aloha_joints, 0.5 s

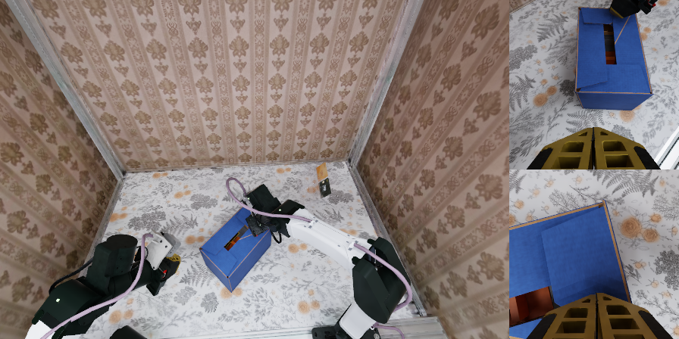R joints 38 94 73 -36 5 7, 338 -61 163, 47 27 -84, 49 -87 0, 0. L joints -30 42 55 -55 11 10, 178 167 262, 53 -53 -66, -70 -71 0, 0. Camera -89 -35 896, 67 -4 -74, -7 -100 -1
[-0.525, 0.735, 0.962, -0.967, 0.188, 0.177, 0.00, 0.662, 1.639, 1.277, -0.634, 0.080, 0.120, 0.00]

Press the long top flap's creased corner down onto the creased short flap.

[-0.525, 0.735, 0.962, -0.967, 0.188, 0.177, 0.00, 0.656, 1.657, 1.288, -0.669, 0.057, 0.108, 0.01]
